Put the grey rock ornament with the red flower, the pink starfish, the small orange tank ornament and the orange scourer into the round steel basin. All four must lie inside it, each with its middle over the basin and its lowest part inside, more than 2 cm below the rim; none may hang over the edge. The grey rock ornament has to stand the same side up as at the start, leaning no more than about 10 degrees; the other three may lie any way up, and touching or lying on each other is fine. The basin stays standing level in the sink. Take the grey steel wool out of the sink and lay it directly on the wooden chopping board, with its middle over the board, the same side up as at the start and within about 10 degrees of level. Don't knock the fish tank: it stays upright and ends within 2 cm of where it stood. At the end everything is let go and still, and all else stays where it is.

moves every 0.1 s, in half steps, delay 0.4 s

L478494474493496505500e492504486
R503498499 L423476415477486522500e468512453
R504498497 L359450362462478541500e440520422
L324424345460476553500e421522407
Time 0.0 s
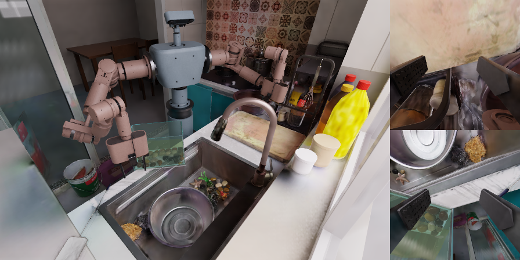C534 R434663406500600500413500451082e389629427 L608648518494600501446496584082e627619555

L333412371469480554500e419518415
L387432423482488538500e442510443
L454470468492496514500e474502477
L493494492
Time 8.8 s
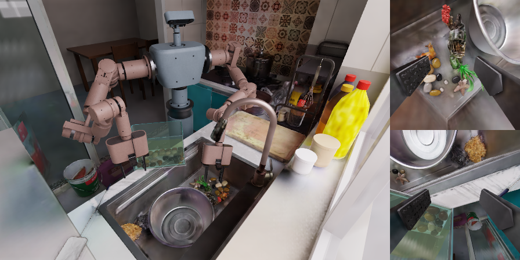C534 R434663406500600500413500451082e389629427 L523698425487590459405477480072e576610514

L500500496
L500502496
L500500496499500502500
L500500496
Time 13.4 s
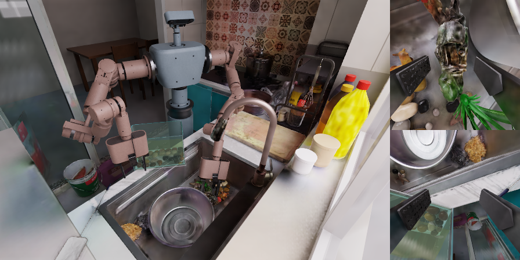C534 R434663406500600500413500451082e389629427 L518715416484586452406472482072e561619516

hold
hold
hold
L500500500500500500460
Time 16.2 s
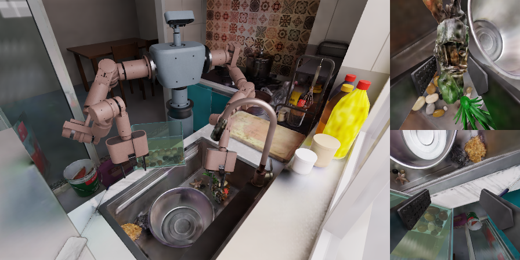C534 R434663406500600500413500451082e389629427 L529691411487585449402480492051e574607512

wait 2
L455476496495514497490e482488495
L370430493487540491490e451466485
L351420498485544490490e442460485
L417458503493522496490e468478492
L481490501
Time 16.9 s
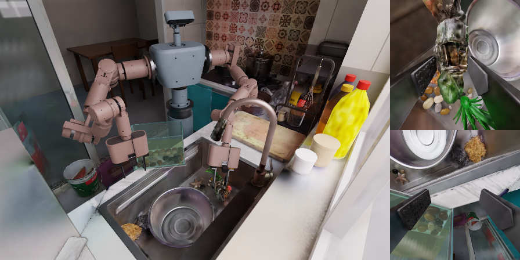C534 R434663406500600500413500451082e389629427 L528689411486585449402482496051e574602511

hold
hold
hold
R510494494501502498500e509494496
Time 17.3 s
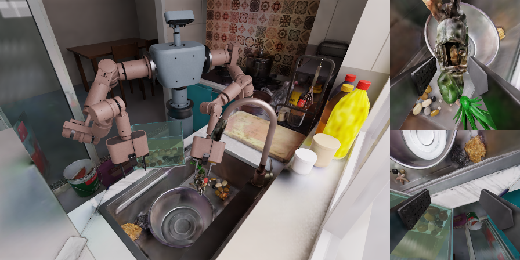C534 R434663406500600500413500451082e389629427 L508678411479582447403486517051e567598510

R537476477503508495500e532476488
R567456461504514493500e557456479
R578444456504516493500e570442476
R572444464503514495500e564442482
R548460478502508496500e542458489
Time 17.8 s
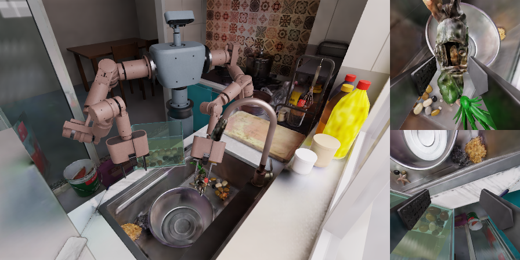C534 R437661404502600501411502454082e393626426 L508678411479582447402486517051e567597510

R521482491e516482495
R504496497
hold
hold
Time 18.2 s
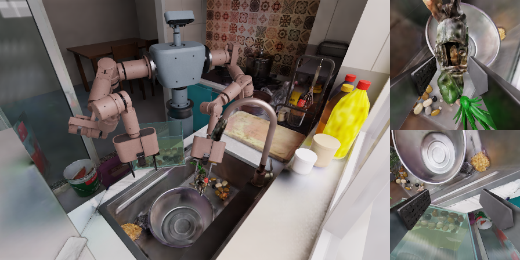C534 R451651397506600503408507463082e403617422 L508678411479582447402486517051e567597510

hold
R506498497498504499500e504500500
R522494485498510495500e517496502
R544488469499516490500e535490503
R561482458500522488500e552482505
R573480453500528487500e566476509
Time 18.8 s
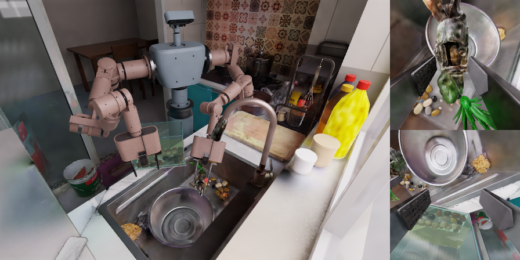C534 R452651396507600502407507465082e407615422 L508678411479582447402486517050e567597510

R581482455503530486500e575472513
R585488462506530489500e582464517
R588496473508528493500e587458524
R588504489508524498500e588454530
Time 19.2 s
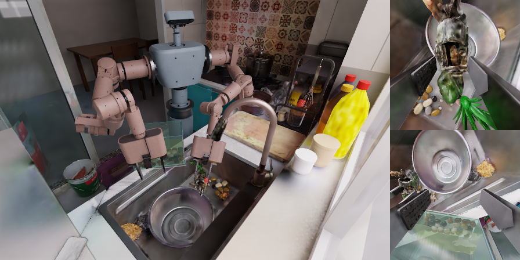C534 R463648387514599500403514480082e415612424 L508678411479582447402486517050e567597510

R587514508509518500500e586452535
R583520527511510506500e581450539
R579524543509504509500e576448544
R575522554506498510500e568452546
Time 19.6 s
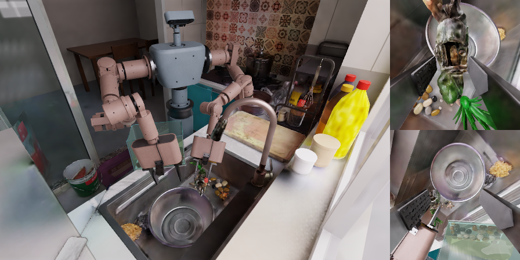C534 R480648380519598501402519503082e431604428 L508678411479582447402486517050e567597510

R569524562505494512500e558456543
R559520564503490511500e549460540
R546514557500488509500e539472537
R535510544499492506500e527478526
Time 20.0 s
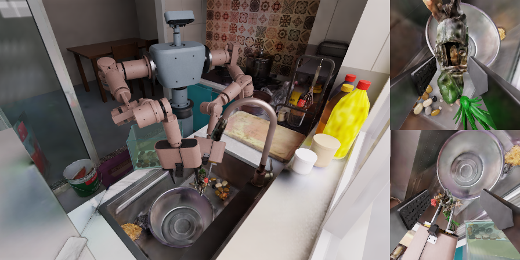C534 R496653387513599505401513509082e447595436 L508678411479582447402486517050e567597510

R521506528500494504500e515482515
R509502509e504486505
hold
hold
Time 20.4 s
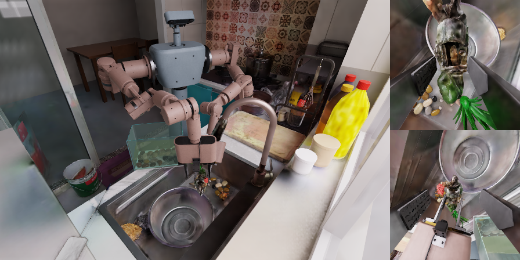C534 R506657399505600507400505502082e455588443 L508678411479582447402486517050e567597510

hold
hold
R496510503500500500494
R494522503500500500494
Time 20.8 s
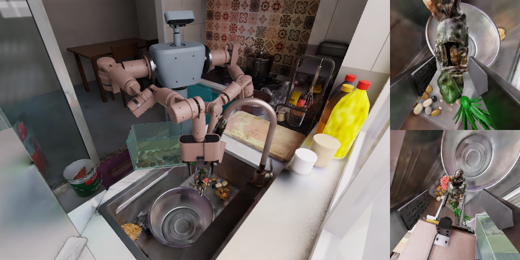C534 R507657400505600507400505501082e456588445 L508678411479582447402486517050e567597510

R494530506
R494530506
R494530506501500503500
R494528506e491522495
R497514505e489518492
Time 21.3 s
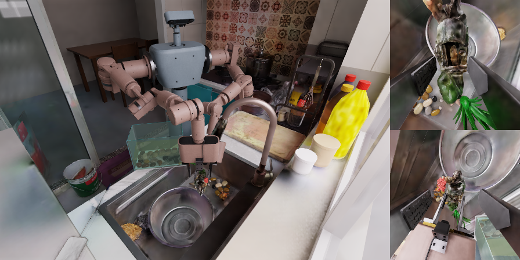C534 R506660400504600507400504501077e457592445 L508678411479582447402486517050e567597510

R496516500
R500518500
R499520502
R501518503
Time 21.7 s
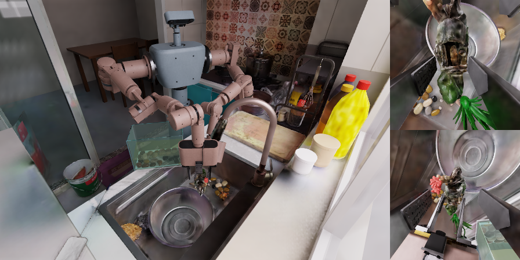C534 R505666402503600507400503501077e456597446 L508678411479582447402486517050e567597510

R502516501
R500514500
R499512502
R501512503e489508492
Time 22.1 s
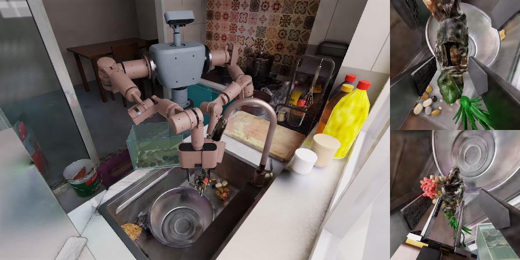C534 R505669401503600507400503501077e455600446 L508678411479582447402486517050e567597510

R501512503e488506489
R496510498
R496508498
R500508500
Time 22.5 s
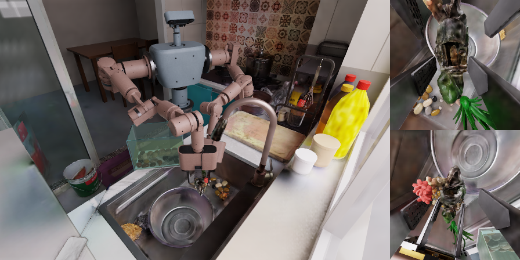C534 R506672402504600507400504501077e455601446 L508678411479582447402486517050e567597510

R500508500
R500506500
R500506500
R500506500
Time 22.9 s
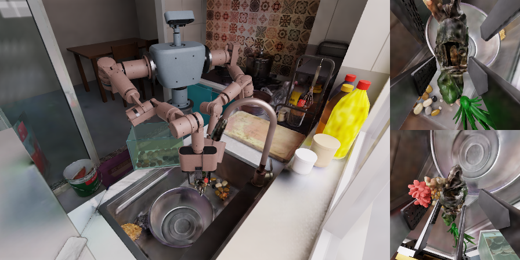C534 R505673402504600507400503501077e454602445 L508678411479582447402486517050e567597510

R500504500
R500504500e490500490
R501506503e488500489
R496506498
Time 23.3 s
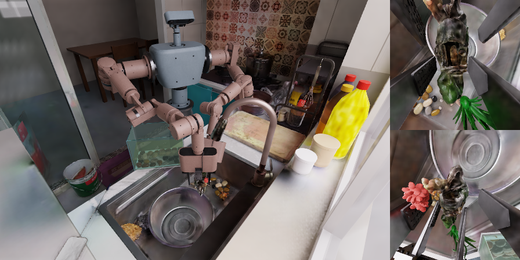C534 R505674402504600507400503501077e453603445 L508678411479582447402486517050e567597510

R498504499
R500504500
R500506500
R500506500
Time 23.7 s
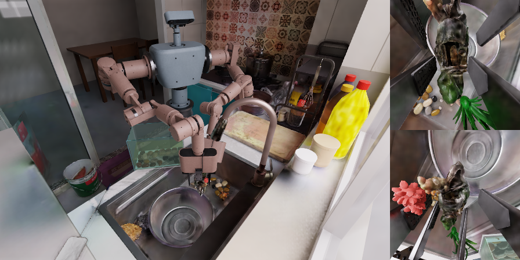C534 R505676402503600507400503501077e452603444 L508678411479582447402486517050e567597510

hold
hold
hold
hold
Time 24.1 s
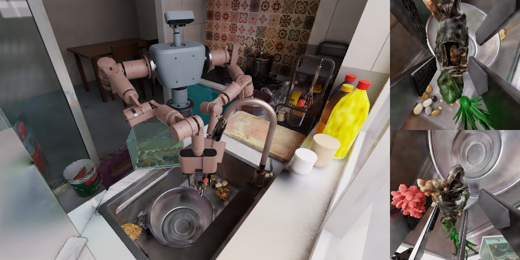C534 R505676402504600507400504501077e452604444 L508678411479582447402486517050e567597510

hold
R500500500500500500460
R500500500500500500460
R502500501500500500460
R500500500500500500460
R500500500500500500460
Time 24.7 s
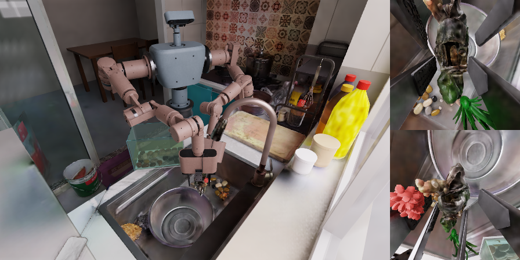C534 R506676402504600507400504501053e452604444 L507678411478582447403486518050e567597510

hold
hold
hold
hold
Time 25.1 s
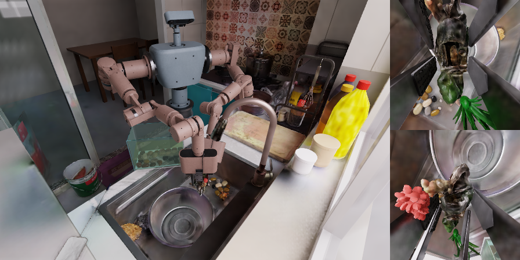C534 R506676402504600507400504501052e452604444 L507678411478582447403486518050e567597510

hold
L500502500500500500516
L500502500500500500516
L500500500500500500509
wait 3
L503490504
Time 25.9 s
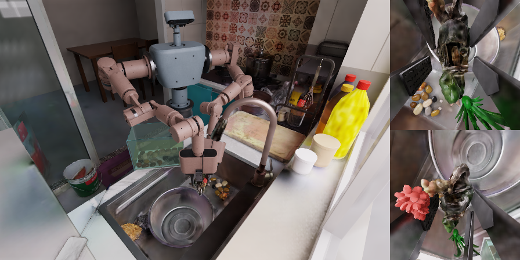C534 R506676402504600507400504501052e452604444 L507678410479582447403486518067e568597510

L504478509
L506472510
L507472508
L507474508
L506474510
L506474510
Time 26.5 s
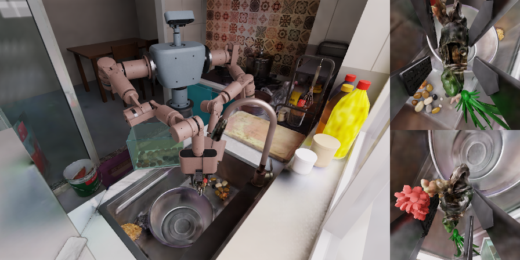C534 R506676402504600507400504501052e452604444 L508674412479582447403486517067e570595510

L507474508
L507474508499498502500
L506474510
L503484506
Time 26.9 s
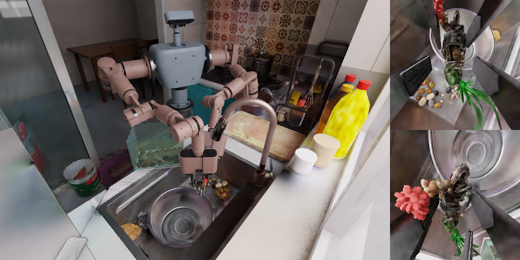C534 R506676402504600507400504501052e452604444 L509670414479582447403486517067e574591510

L500494500
hold
hold
R470504468498512504490e486496483
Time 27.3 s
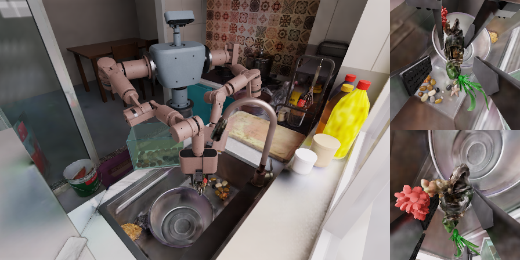C534 R506676402504600507400504501052e452604443 L510665416479582446402485517067e577589510

R411512408492534511490e456492456
R394512394489536512490e449492452
R440504442494518506490e473496474
R486502488
hold
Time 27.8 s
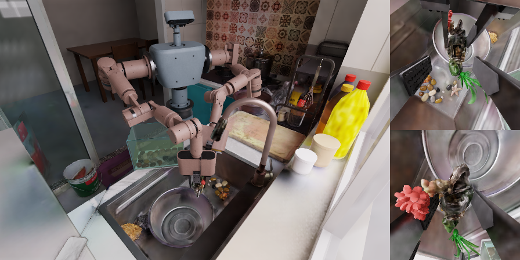C534 R498678395501600505401500513052e449603441 L511665416479582446402485516067e577589510

hold
hold
R498508499500506500490e498502499
R491530500505520498490e488508493
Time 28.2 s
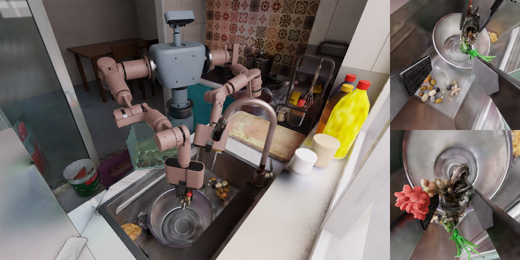C534 R490679387498600502402497521052e444603436 L511665416479582446402485516067e577589510

R480556498510538494490e476516485
R470574497513554493490e463528480
R461586497516562495490e460526478
R458586498518564496490e461522479
R463576501516560495490e459524483
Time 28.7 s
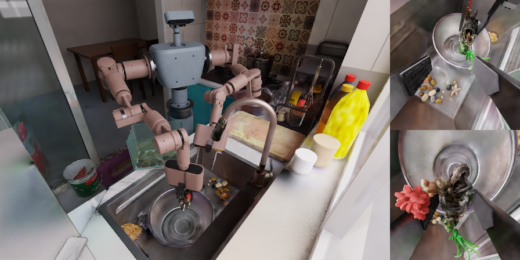C534 R488687387502600507409499542052e441605434 L511665416479582446402485516067e577589510

R469560503513548498490e465524485
R473538499509528500490e480512491
R489514499504510500490e495502497
hold
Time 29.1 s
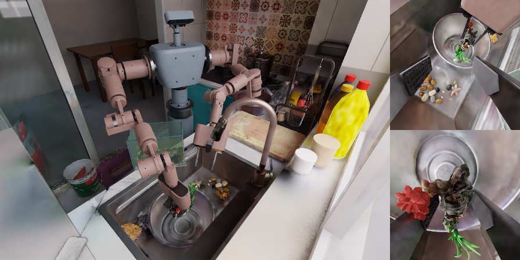C534 R482701386510598515435495575052e435609431 L511665416479582446402485516067e577589510

R504498502e496506500
Re493510501
Re491506500
hold
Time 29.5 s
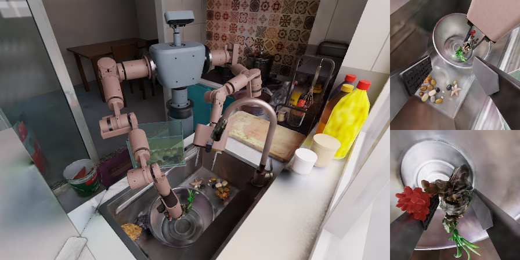C534 R478707387512598518445492583052e432611430 L511665416479582446402485516067e577589510

hold
hold
R500504500e497516505
R500508500e497518505
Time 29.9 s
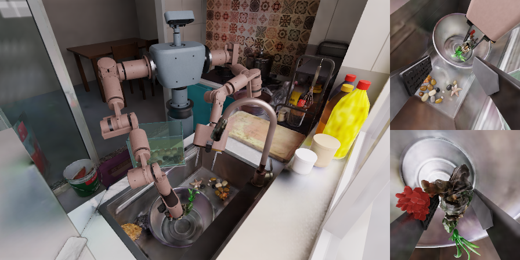C534 R478707387512598518445492583052e432611430 L511665416479582446402485516067e577589510

R503510504e494516503
R502508501e490516501
R502506501e487516502
R501506503498502499490e486520501
R501506503e483520502
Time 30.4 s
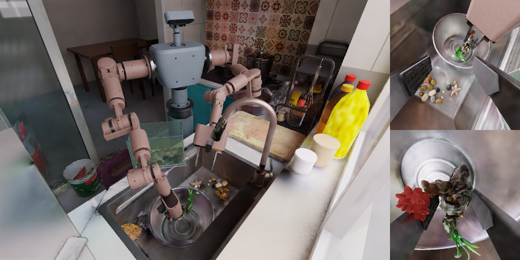C534 R478708387512598518445492583052e433612431 L511665416479582446402485516067e577589510

R495510502e489496494
R494504494
R501502498
R500502500
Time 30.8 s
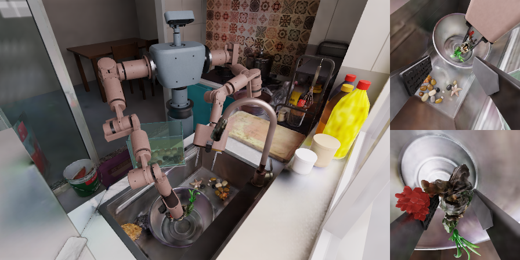C534 R479709388513598517445493583052e433614431 L511665416479582446402485516067e577589510

R500504500
R500504500
R500506500e503508504
R500504500
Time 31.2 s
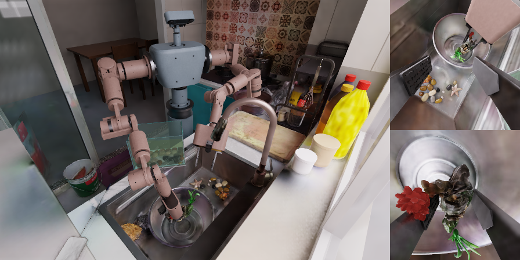C534 R478710387512598517445493583052e431613430 L511665416479582446402485516067e577589510

R503504504
R502504501
hold
hold
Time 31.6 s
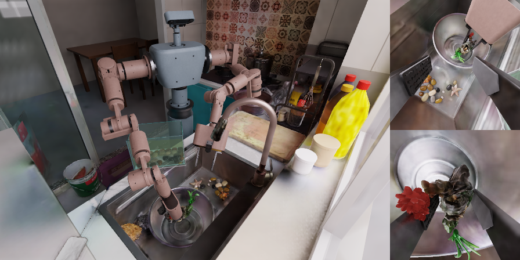C534 R478711387512598517445493583052e432613431 L511665416479582446402485516067e577589510

Re495510502
Re495512502
hold
Re493506501
